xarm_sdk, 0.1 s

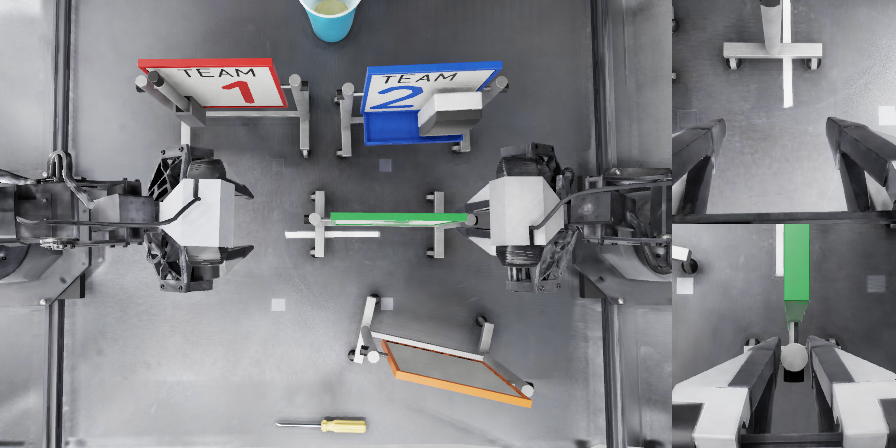R 18 -161 175, -1 57 -82, 100 3 0, 14. L 17 102 169, 0 -56 -83, -100 0 0, 56. Camera -7 -9 722, 4 0 -100, 0 -100 0
right.set_servo_cartesian([17.6, -160.7, 175.3, 179.7, -34.8, 91.7])
right.set_gripper_position(207)
left.set_servo_cartesian([16.5, 102.0, 168.5, -180.0, -34.0, -89.9])
left.set_gripper_position(831)

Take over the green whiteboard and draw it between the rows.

right.set_servo_cartesian([17.6, -180.7, 171.2, 179.6, -33.8, 91.9])
right.set_gripper_position(0)
left.set_servo_cartesian([16.7, 100.9, 170.3, -180.1, -34.4, -89.8])
left.set_gripper_position(850)
